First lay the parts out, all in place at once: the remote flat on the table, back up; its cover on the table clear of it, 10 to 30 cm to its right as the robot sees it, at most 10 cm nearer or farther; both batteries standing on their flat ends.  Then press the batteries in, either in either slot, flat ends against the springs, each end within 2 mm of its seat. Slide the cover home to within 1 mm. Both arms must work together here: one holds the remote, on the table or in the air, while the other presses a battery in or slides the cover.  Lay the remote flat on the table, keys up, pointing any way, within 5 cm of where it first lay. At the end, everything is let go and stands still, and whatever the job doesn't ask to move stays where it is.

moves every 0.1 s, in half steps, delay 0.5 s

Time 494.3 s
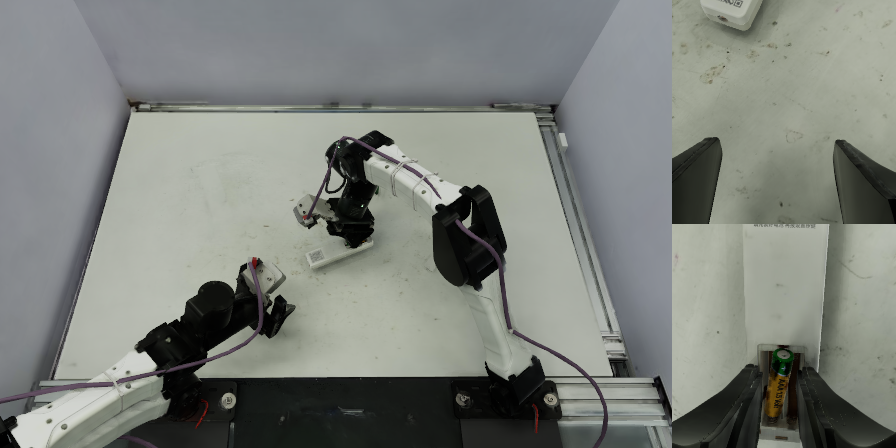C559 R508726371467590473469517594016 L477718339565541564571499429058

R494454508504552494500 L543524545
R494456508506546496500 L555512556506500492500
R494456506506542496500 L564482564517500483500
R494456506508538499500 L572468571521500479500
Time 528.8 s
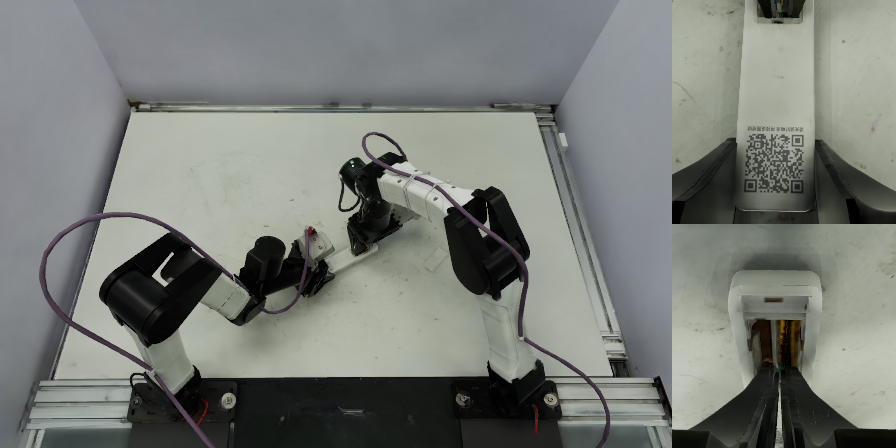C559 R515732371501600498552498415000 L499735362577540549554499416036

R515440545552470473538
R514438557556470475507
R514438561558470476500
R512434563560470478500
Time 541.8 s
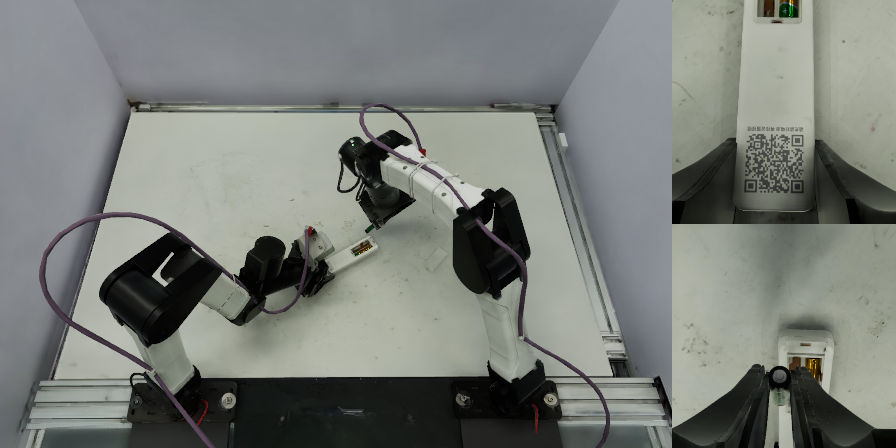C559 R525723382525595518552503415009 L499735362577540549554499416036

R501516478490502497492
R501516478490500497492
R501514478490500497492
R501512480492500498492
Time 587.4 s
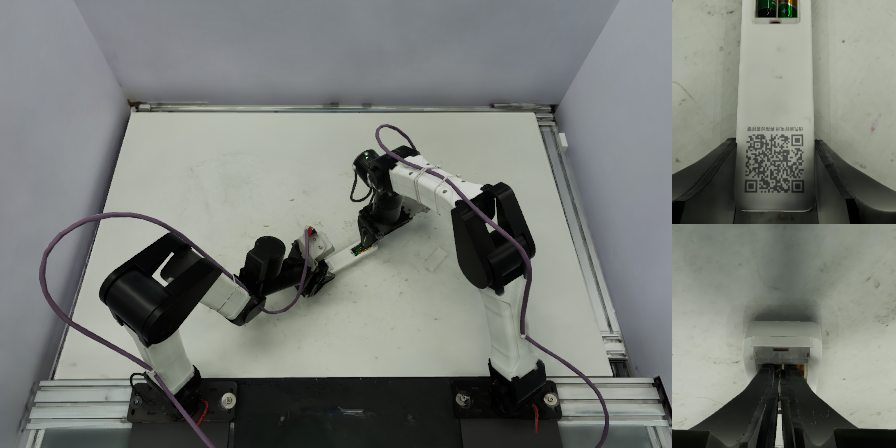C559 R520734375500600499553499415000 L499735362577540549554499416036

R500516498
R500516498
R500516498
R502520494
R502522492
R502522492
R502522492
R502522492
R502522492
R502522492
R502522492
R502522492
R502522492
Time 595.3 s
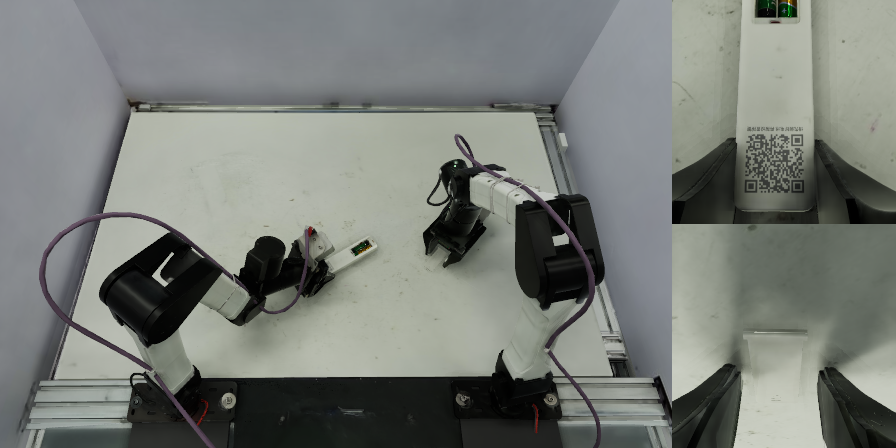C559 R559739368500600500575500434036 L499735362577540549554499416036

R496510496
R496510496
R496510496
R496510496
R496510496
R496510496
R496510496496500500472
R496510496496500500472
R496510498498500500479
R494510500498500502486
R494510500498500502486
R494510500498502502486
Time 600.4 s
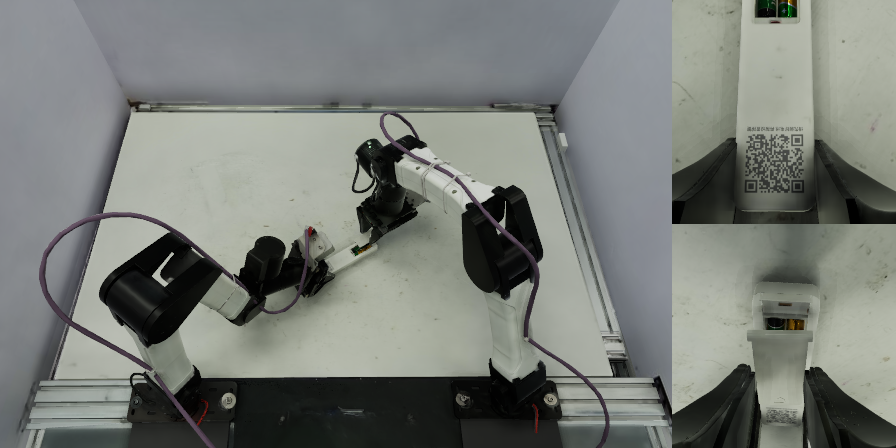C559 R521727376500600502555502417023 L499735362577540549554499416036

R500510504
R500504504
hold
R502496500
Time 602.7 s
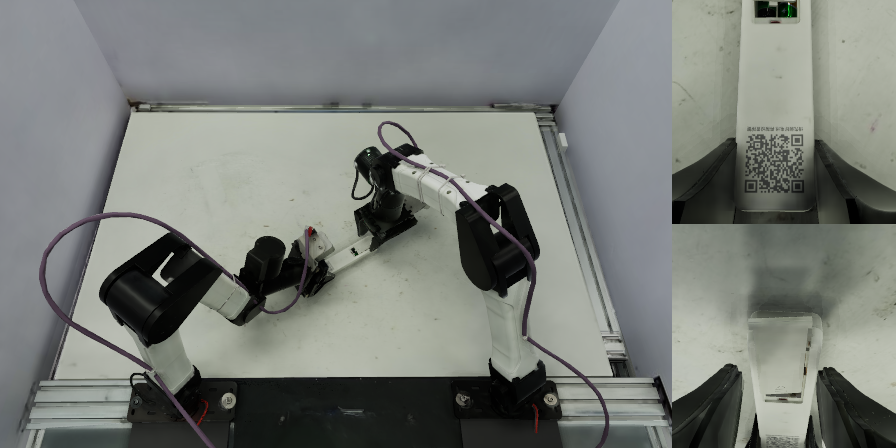C559 R521732375499600501554501416035 L499735362577540549554499416036

R500496502
R500496502
R498496502
R500496502
R498496502
R498496502
R498496502
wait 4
R496502502
R494506500
R490512499
R490516501
R490516501
R492516501
R492516501
R492516501
R492516501
R492516501
R492514499
R494514498
R498514494
R502514494
R504512496
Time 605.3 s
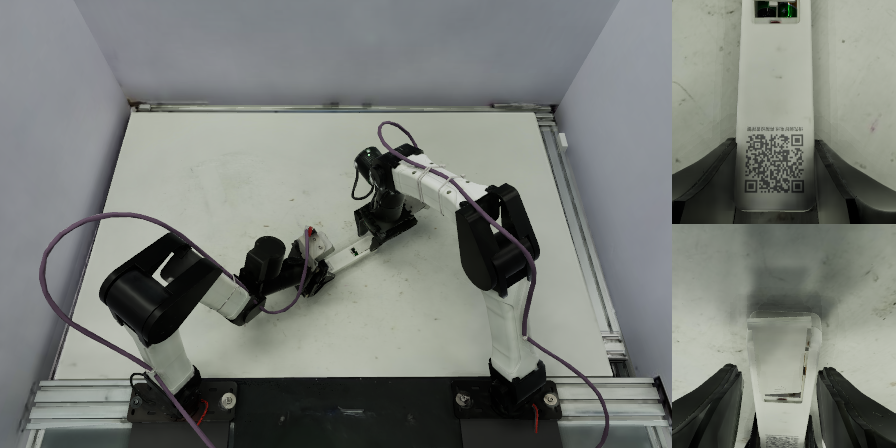C559 R520732376499600502554502416035 L499735362577540549554499416036

R504510498
R502508498
R502508498
R502506498
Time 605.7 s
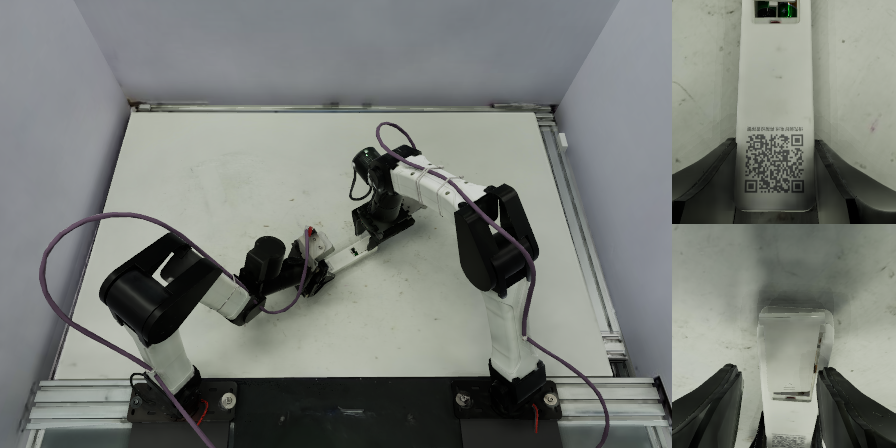C559 R519732376498600503554503416035 L499735362577540549554499416036

R502506498
R502504500
R502504500
hold
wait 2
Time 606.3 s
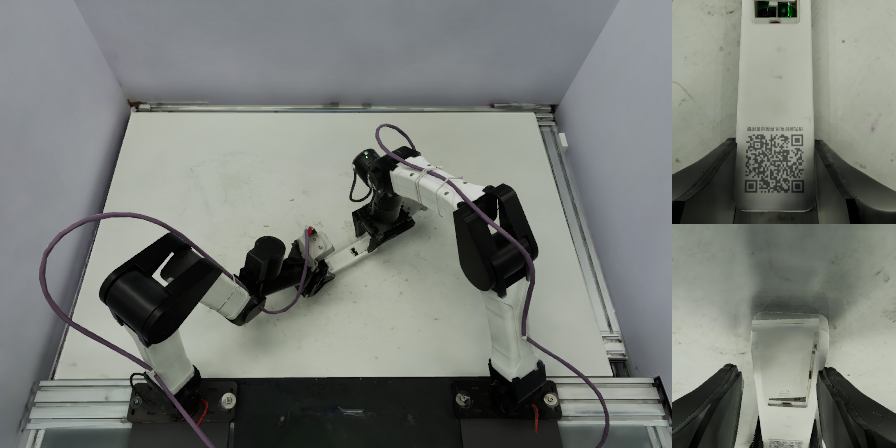C559 R519733376499600502554503416035 L499735362577540549554499416036

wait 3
R502502496
R504502492
R504502492
R504502492
R504502492
R504502492
R507502490498500498496
R507502490
R507502488498500498491
R507502488498500500494
R507502488500500500491
R507502488500500500494
R507502488500500500491
R507502490500500500494
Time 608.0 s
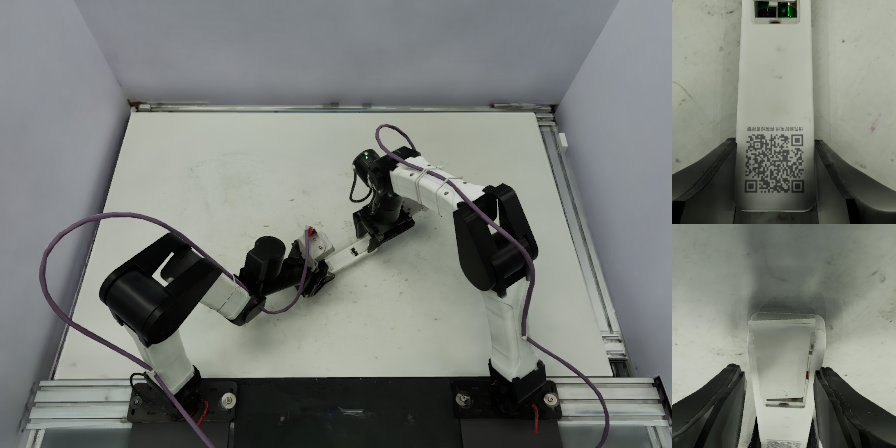C559 R520733375499600501554502416032 L499735362577540549554499416036

R507502490
R504502494
R500492500
R496482508
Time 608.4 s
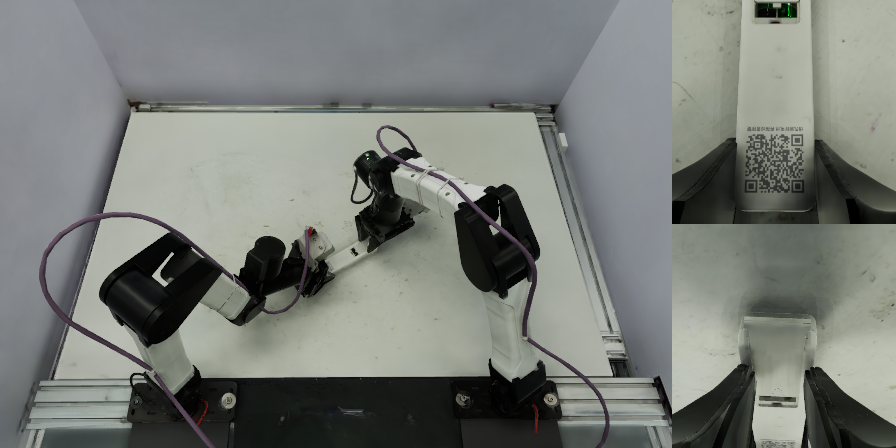C559 R520733374499600501554501416021 L499735362577540549554499416036

R496476506
R496470506
R496470506
R496472506
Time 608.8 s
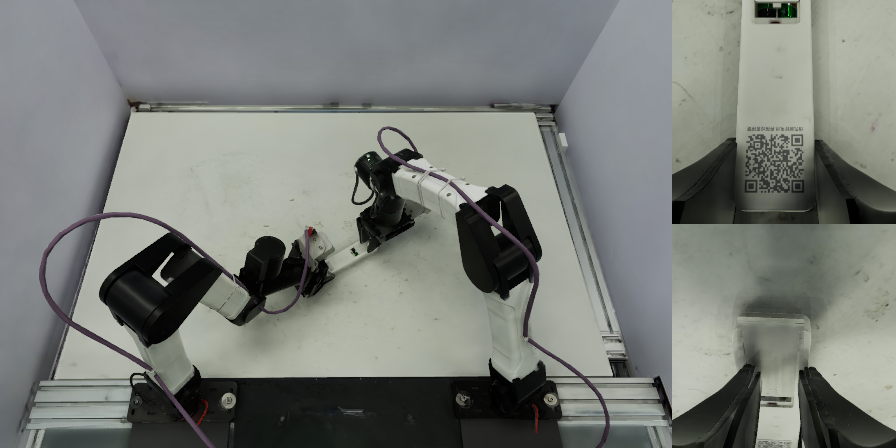C559 R520733374499600501554502416017 L499735362577540549554499416036

R496472506504498500519
R498474506504498500519
R496474506504498502515
R496474506
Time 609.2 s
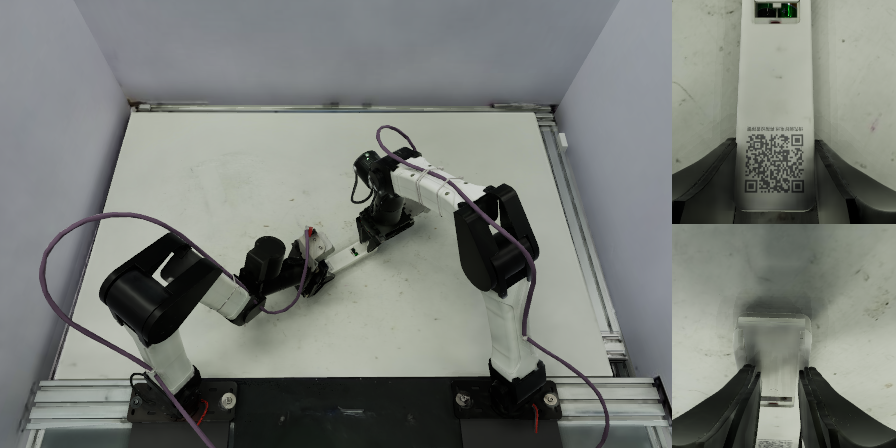C559 R520733374500600500554500416017 L499735362577540549554499416036

R496478506
R498482504
R500486502
R500488502
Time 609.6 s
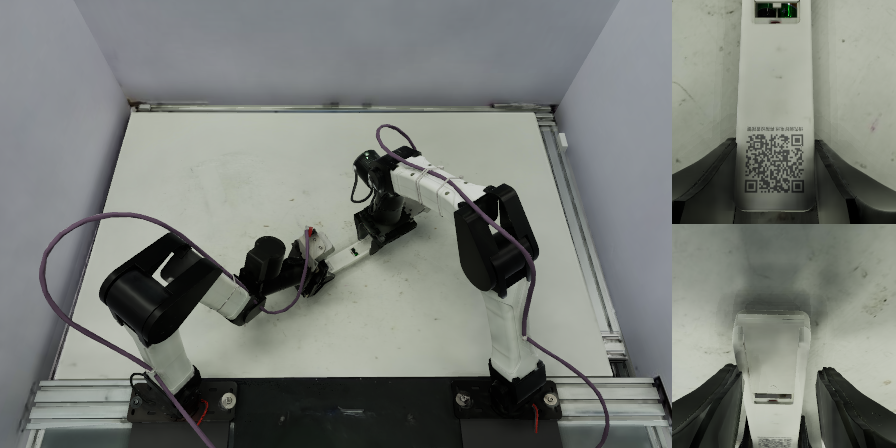C559 R520733374500600499554499416036 L499735362577540549554499416036

R500490502
R498490502
R498490502
R498490502
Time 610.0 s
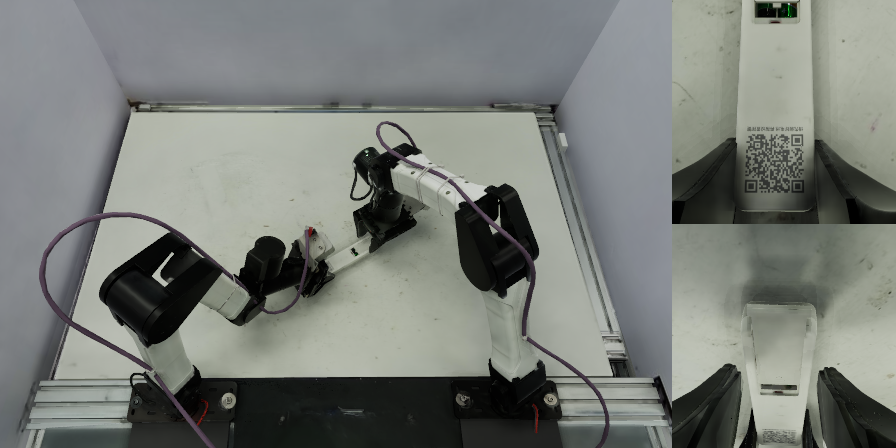C559 R520731374500600500554500416036 L499735362577540549554499416036

R498490502
R498490502
R500492502
hold
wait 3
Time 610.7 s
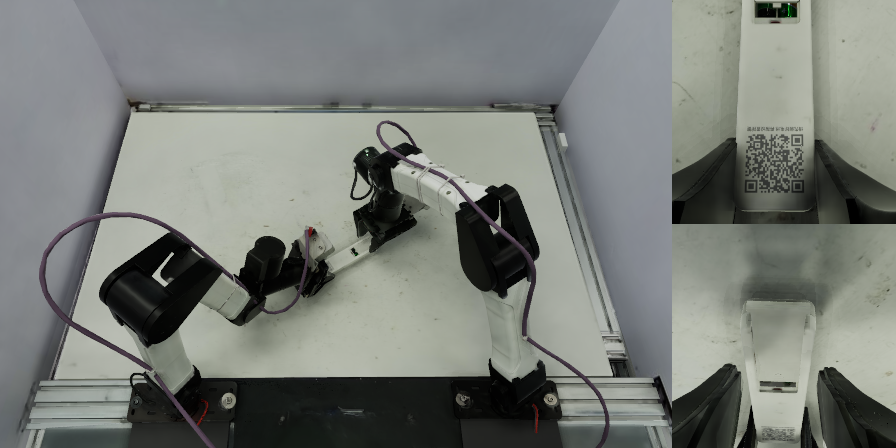C559 R520730374499600500554501416036 L499735362577540549554499416036

R508474504500502496500
R515446509502502494500
R533448522509502481464
R552466527516502467464
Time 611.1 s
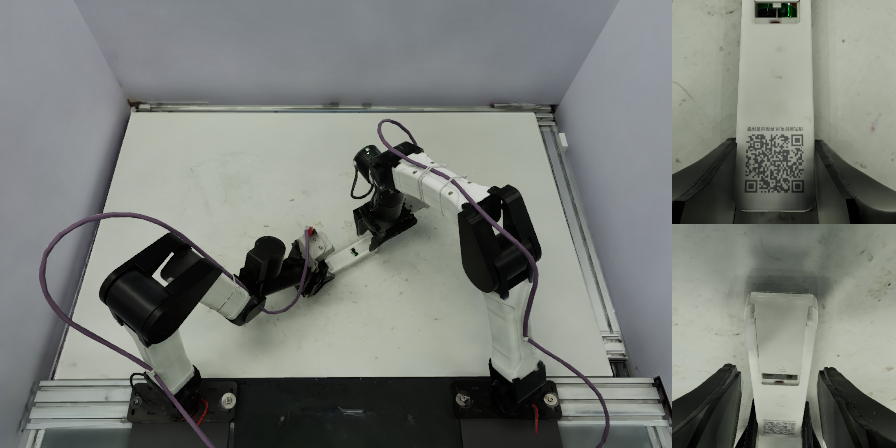C559 R520730375499600501555501416036 L499735362577540549554499416036

R568496526519502455476
R574514529521502449500
R572522533523502447500
R568526536525502447500
R549544525519504457500
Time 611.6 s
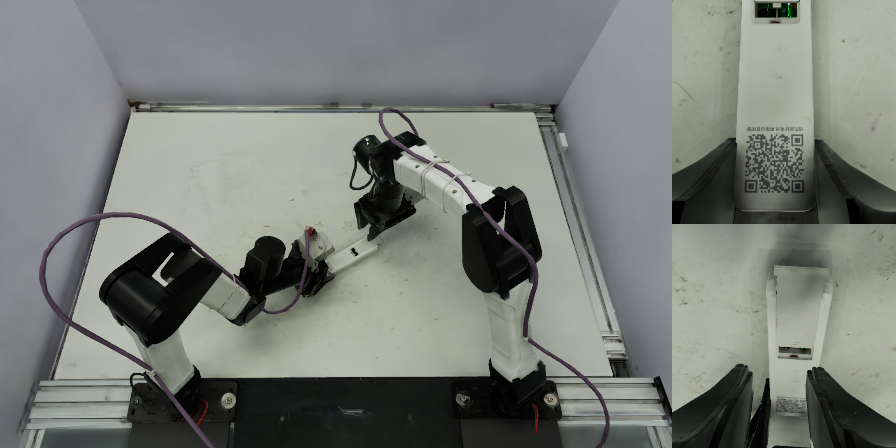C559 R521722378502600506555504416000 L499735362577540549554499416036

R531558514512504467500
R518568505505506476500
R508574501503506484500
R504574500501506488500
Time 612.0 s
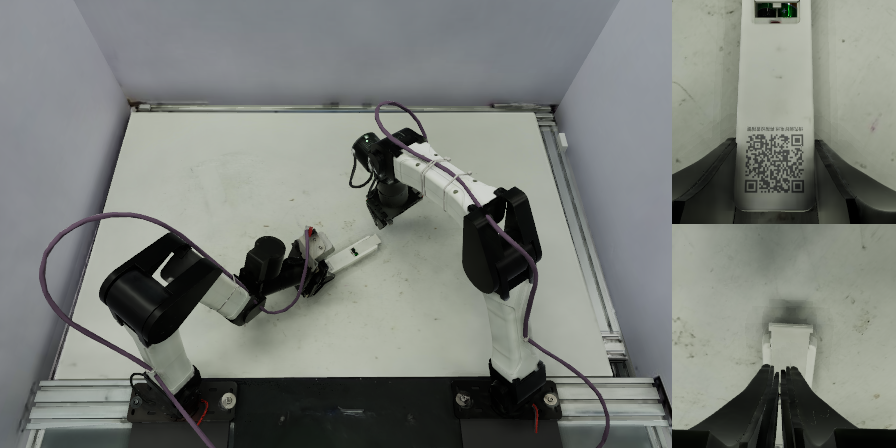C559 R528722381520597515555502417000 L499735362577540549554499416036

R504572498501506490500
R502568500501506490500
R504562500499506490500
R504560498499506490500
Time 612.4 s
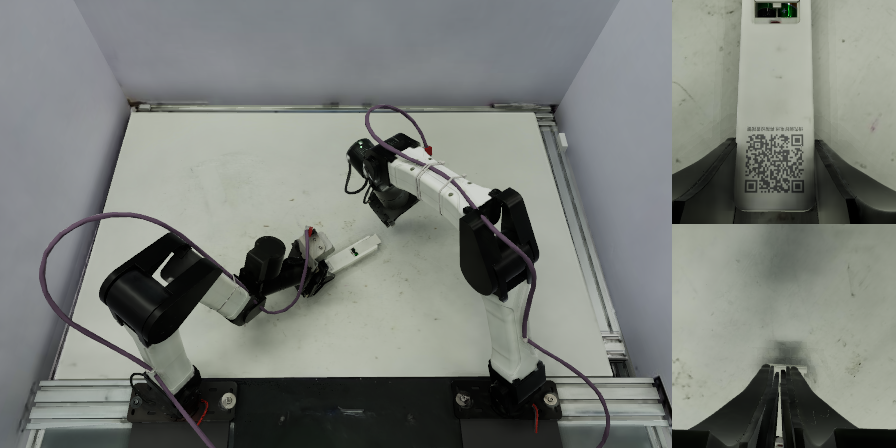C559 R532723383531592522556501417000 L499735362577540549554499416036

R504562496499506490500
R504562496499504490500
R506558496497504490500
R508554497497504492500
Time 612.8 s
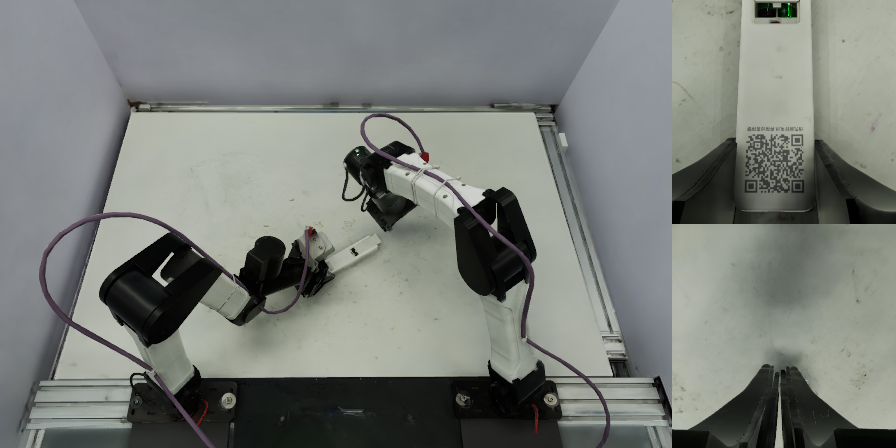C559 R531728383532592523556502417000 L499735362577540549554499416036

R510550497497506492500
R512548497497506492500
R512546497497506492500
R512546497497506490500
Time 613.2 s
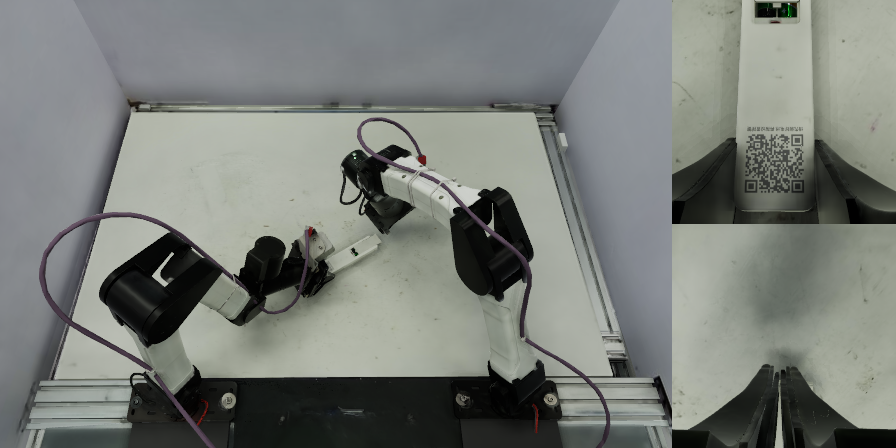C559 R530730383532592524556502417000 L499735362577540549554499416036

R510542497497504492500
R508528499498502494500
R504510500
R500496504
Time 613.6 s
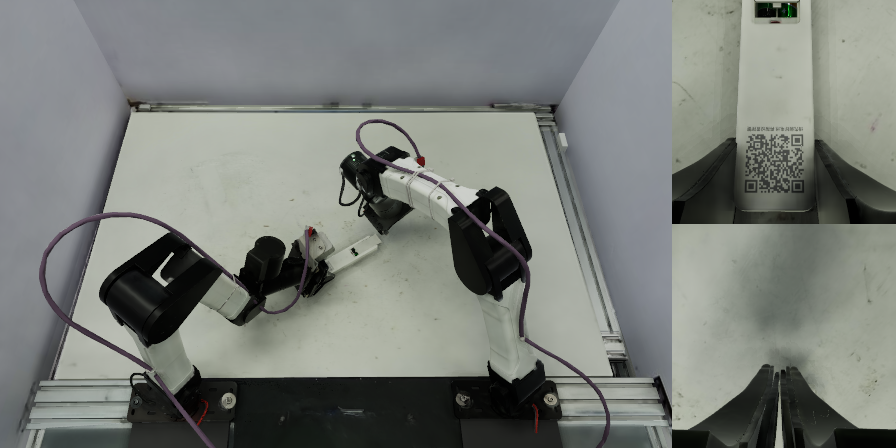C559 R530730383532592524556502417000 L499735362577540549554499416036

R500494504
R500494502
R498494500
R498494500
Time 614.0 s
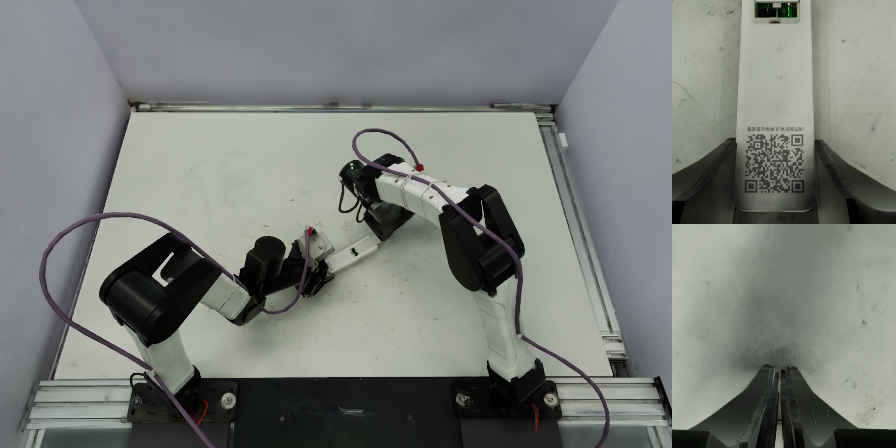C559 R531737382536591521554498416000 L499735362577540549554499416036

R498494500
R498494500
R498494500
R498494500
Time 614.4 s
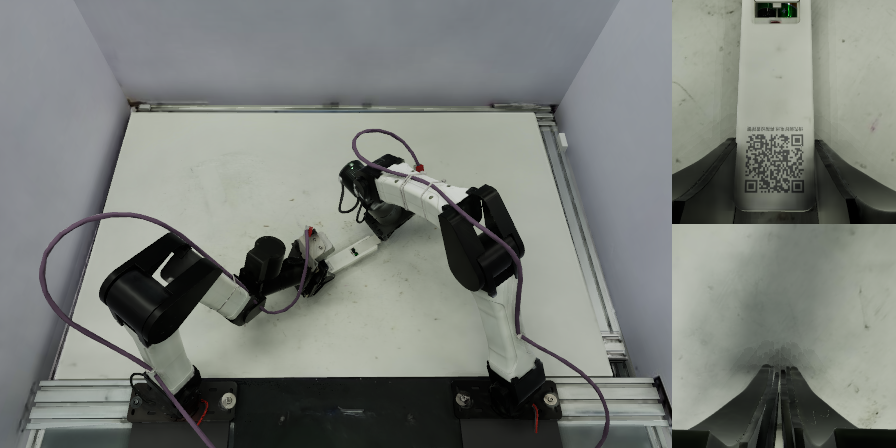C559 R531737382536591521554498416000 L499735362577540549554499416036

R498494500
R492494496
R487494491
R481492489
R477492487
R479492487
R483492487
R483496487
R479498485
R475498482
R473500482
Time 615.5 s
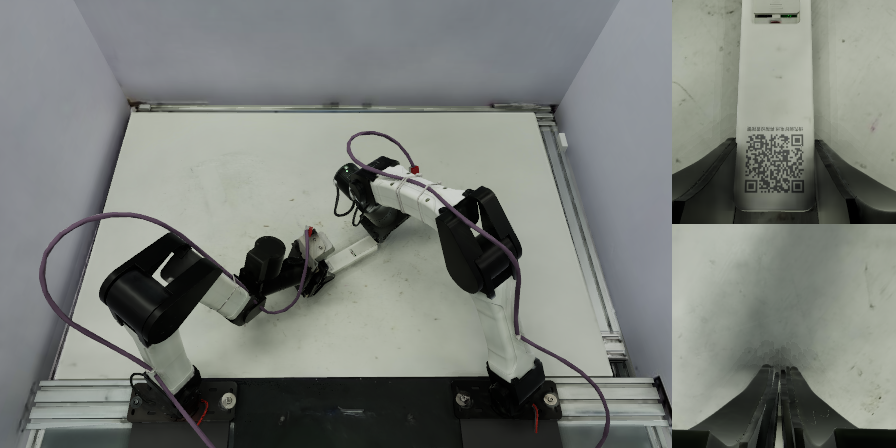C559 R529736381536591523555499417000 L499735362577540549554499416036

R477502485
R483504485494502504500
R483506485494502504500
R485508485494502504500
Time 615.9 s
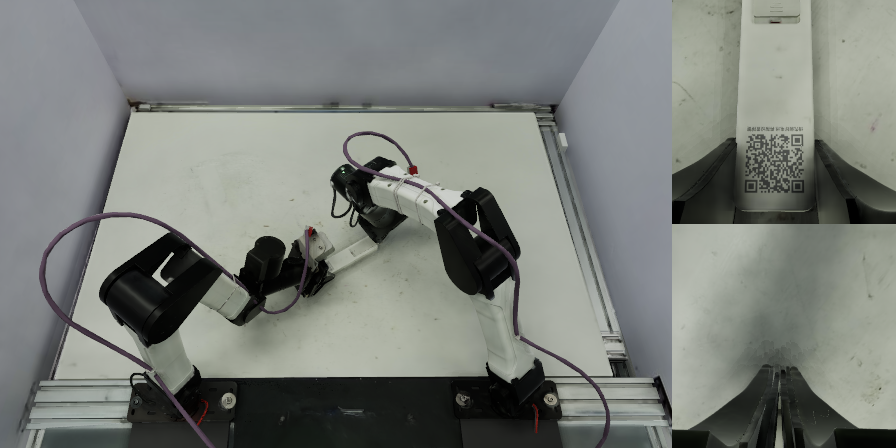C559 R528735380537590524555499416000 L499735362577540549554499416036

R485508487494502504500
R485510487494500504500
R487510487494500504500
R487512487494500504500
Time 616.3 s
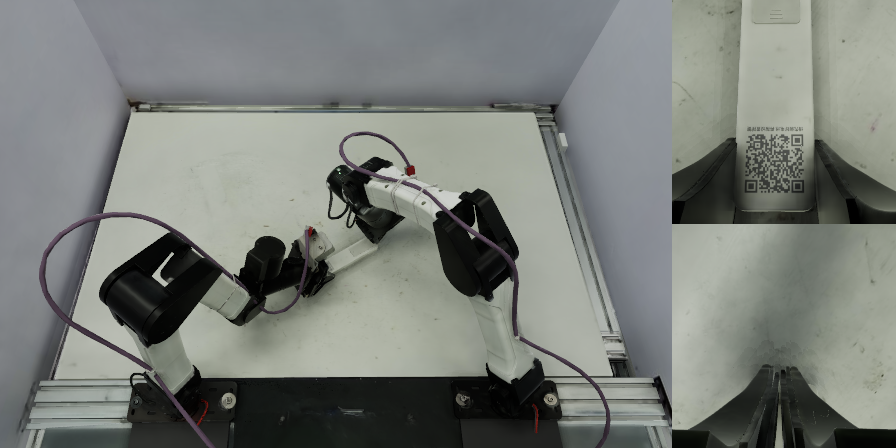C559 R527734380538589525555500416000 L499735362577540549554499416036

R489510489494500504500
R489510489494500504500
R489510489494498504500
R491510491496498506500
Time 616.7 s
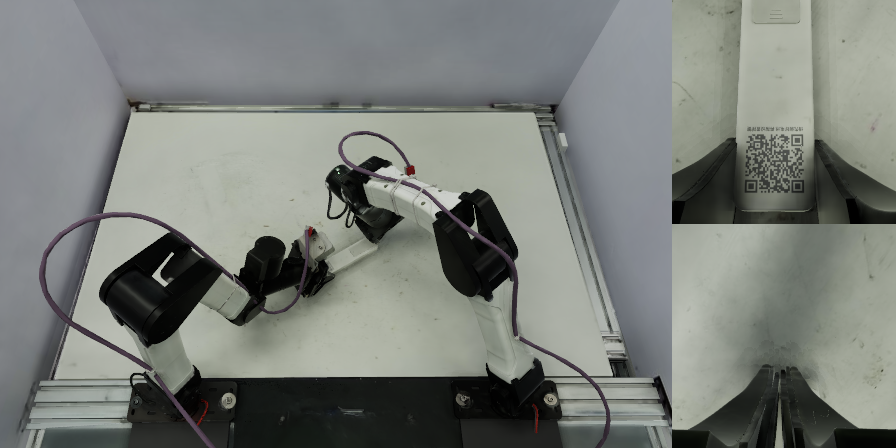C559 R527734380538589524554500416000 L499735362577540549554499416036

R491510491496498506500
R491510491496498504500
R491510491496498504500
R491510491496498504500
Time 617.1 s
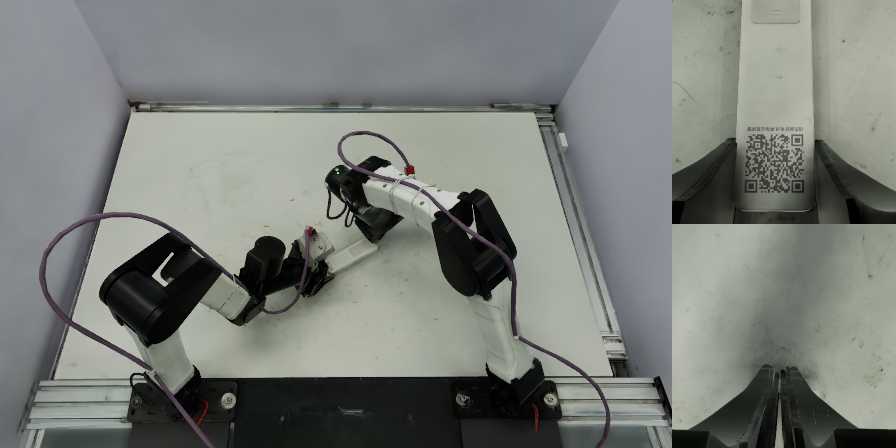C559 R527734380539589524553499415000 L499735362577540549554499416036

R491510491496498504500
R491508491496498504500
R491508491496498504500
R491508491496498504500
R491508491496498504500
R491508491496498504500
R493508492496498504500
R506508502496498504500
R519506511
R525488516494498508500
R533472518491500511500
R521440511489500517500
R510408505489500521500
R485410489491498519540
R463422476495498518540
R466444468497500510540
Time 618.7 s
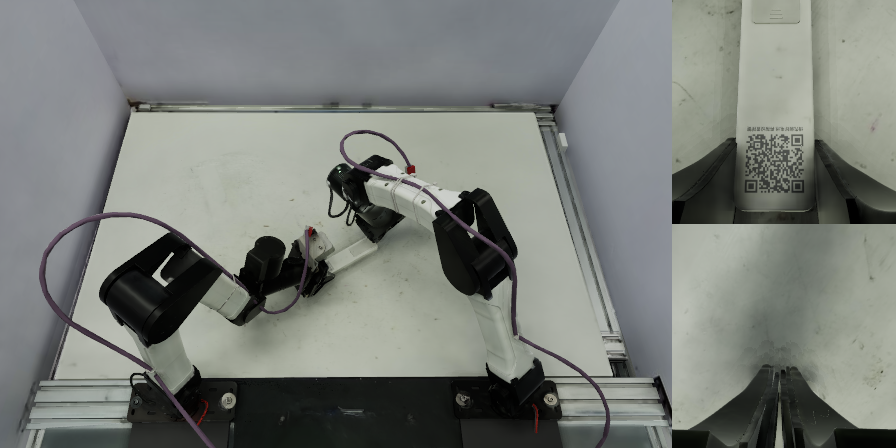C559 R527734380536591521554498416000 L499735362577540549554499416036

R491452481504502500517
R502454500510508497513
R513458513512510495506
R515460519514510495500
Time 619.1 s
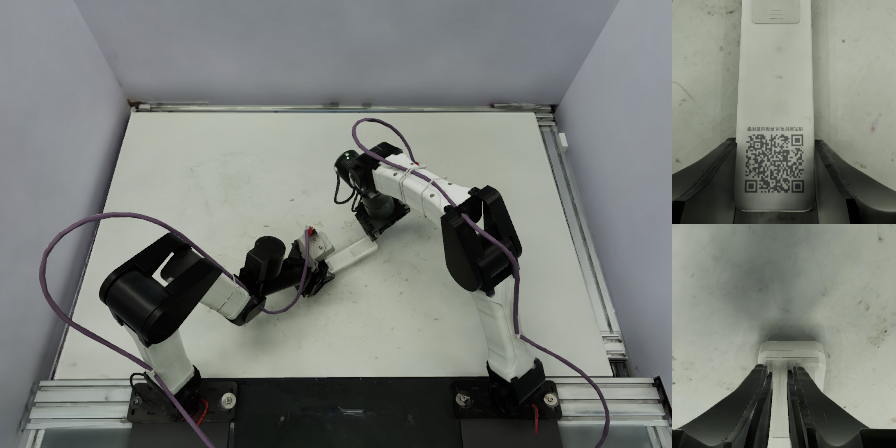C559 R520730377521597510555497416038 L499735362577540549554499416036

R515462519514510493500
R519466523515510491500
R522466527517510491500
R526470530517510489500
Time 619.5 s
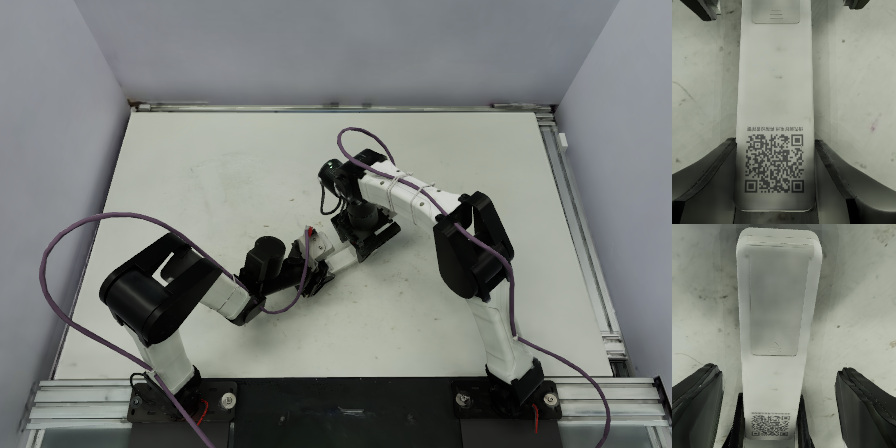C559 R512729369515599504558495419054 L499735362577540549554499416036

R530474530515510489500
R530474530515508489500
R530476532515508489500
R534476536517508487500
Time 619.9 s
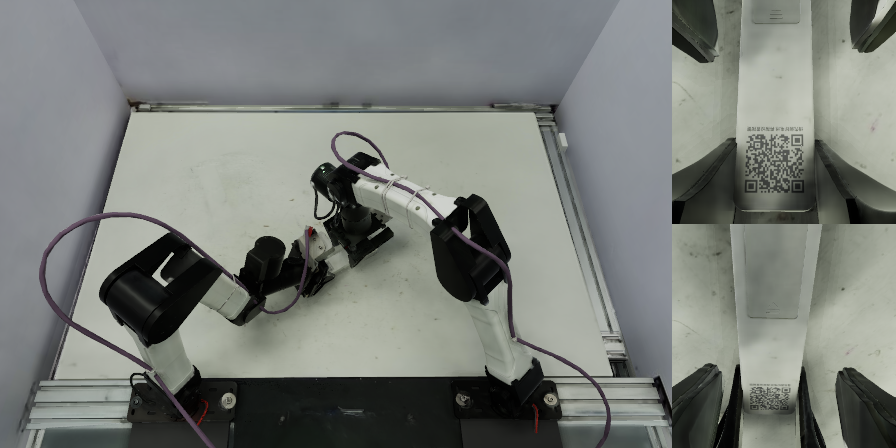C559 R507728366511599503558496418054 L499735362577540549554499416036

R538476538517508487500
R541476543517508485500
R543476543517508485500
R543476543519508485500
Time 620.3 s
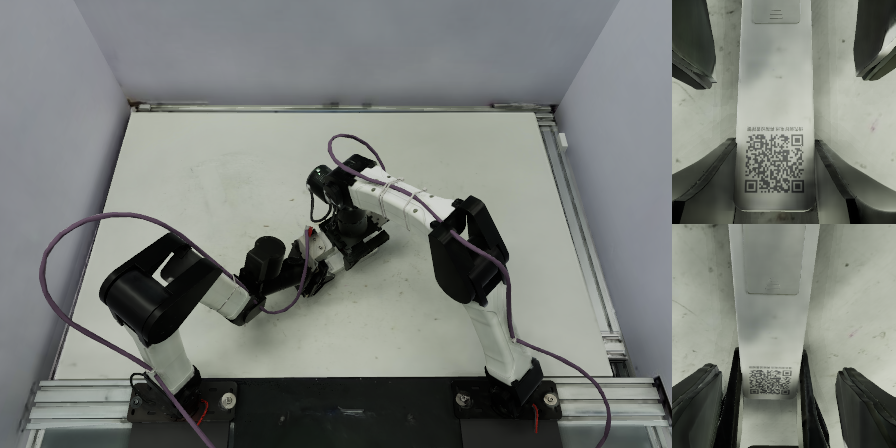C559 R505728364510600501557496418054 L499735362577540549554499416036

R545478543517508485500
R544480541517508485500
R538482536517506487500
R534486532515504487500
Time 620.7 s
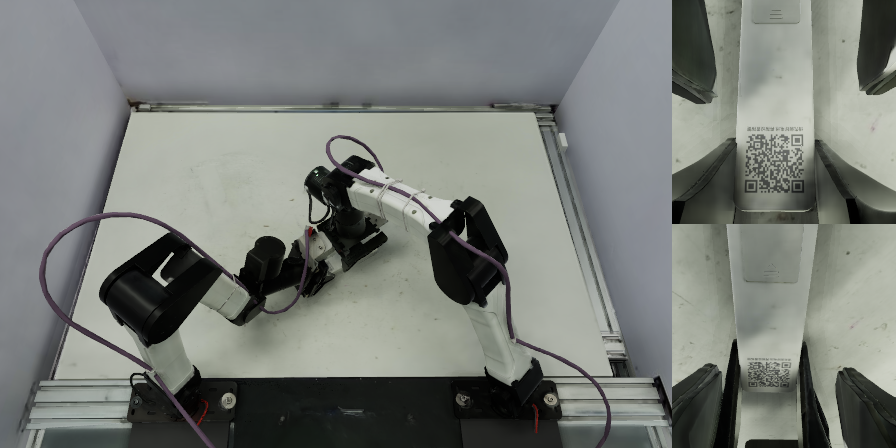C559 R504728363509600501557496418054 L499735362577540549554499416036

R527488524513502491500
R515488515510500493500
R505490508508498497500
R502490504
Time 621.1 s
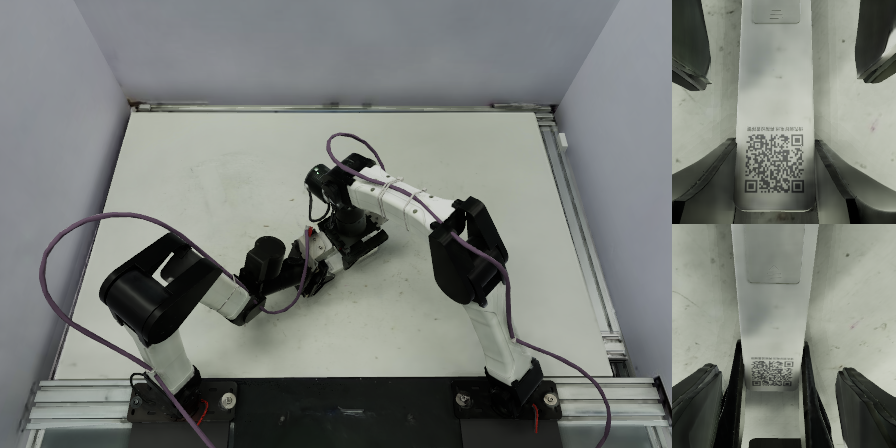C559 R505727365511599503556496417054 L499735362577540549554499416036

R498490502
R496490500
R496494500
R496498498
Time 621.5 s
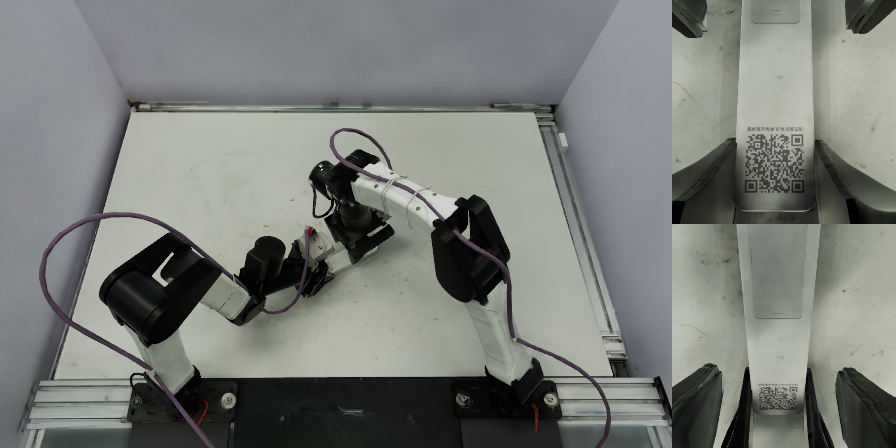C559 R509727368516598507554497416054 L499735362577540549554499416036

R496502498
R496504498
hold
hold
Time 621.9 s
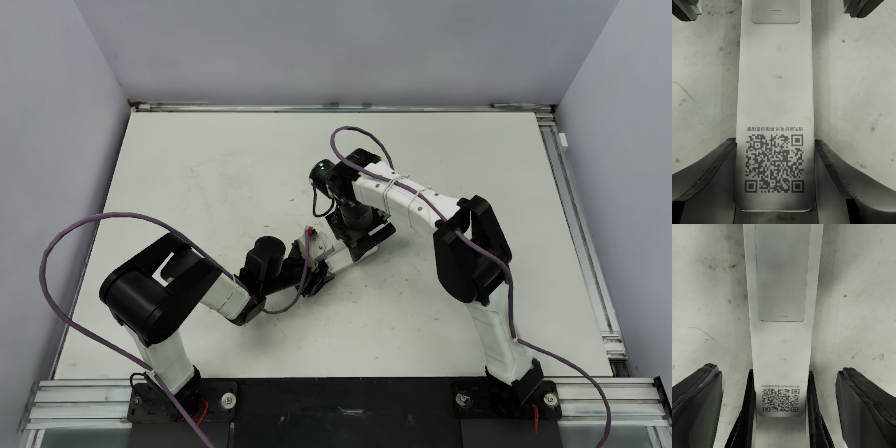C559 R510725368516598509554498416054 L499735362577540549554499416036

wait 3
R504522504
R506536506
R508540506
R508544504
R508542506
R506544506
R506536504
R504534504
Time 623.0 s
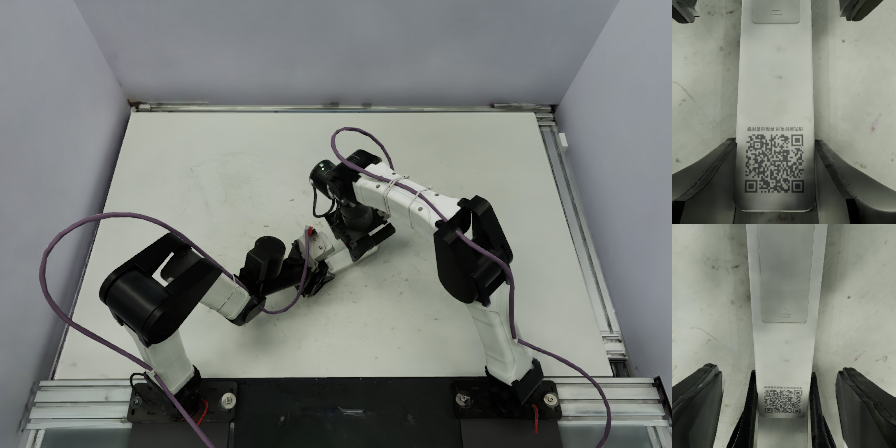C559 R510727368516598509554499416054 L499735362577540549554499416036

R506536502
R508538501
R508540501
R508540499
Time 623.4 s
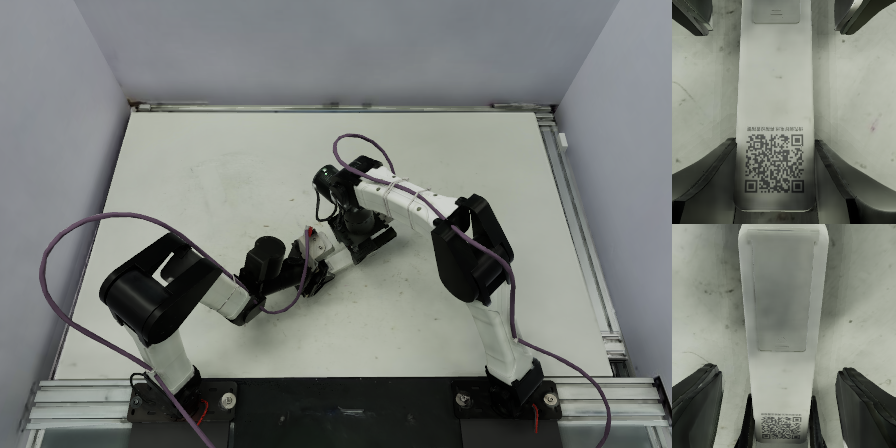C559 R510731369515598510554500416054 L499735362577540549554499416036

R506538498
R506534496
R506530496
R508530495494498498500
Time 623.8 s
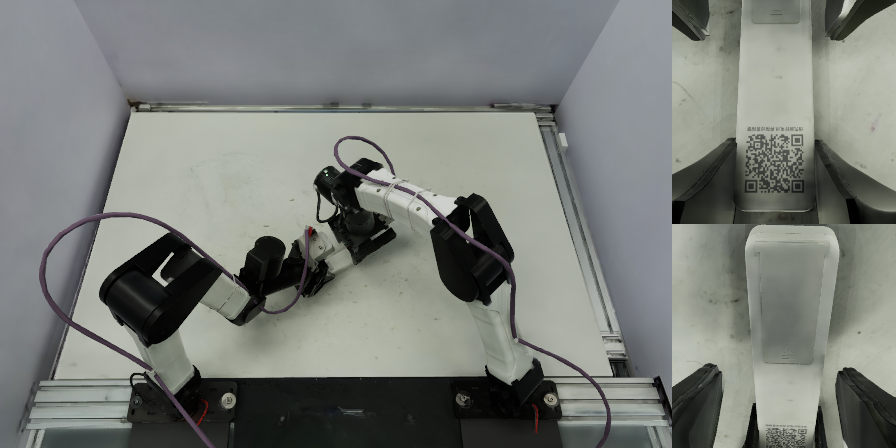C559 R511733370515598510554501416054 L499735362577540549554499416036

R508530495494498498500
R508530495494498496500
R506524496494500498460
R504520496494500498460
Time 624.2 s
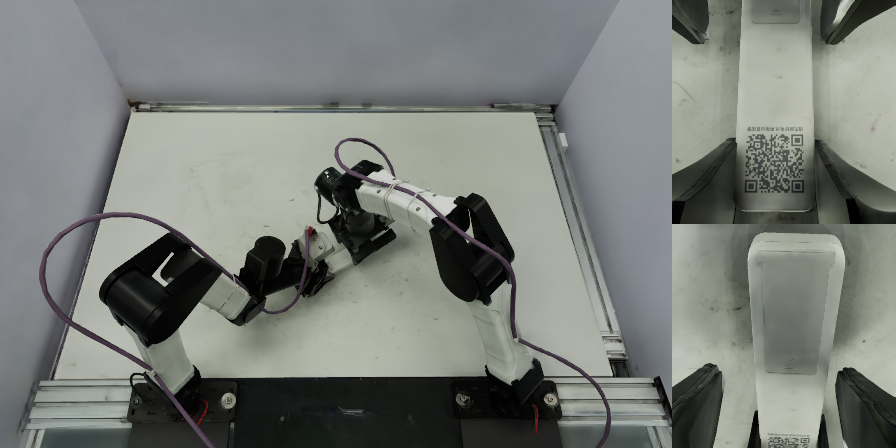C559 R510734370514598511554502416054 L499735362577540549554499416036

R502516496496500498460
R500516500498500500465
R500514500498500500465
R500514498498500498465
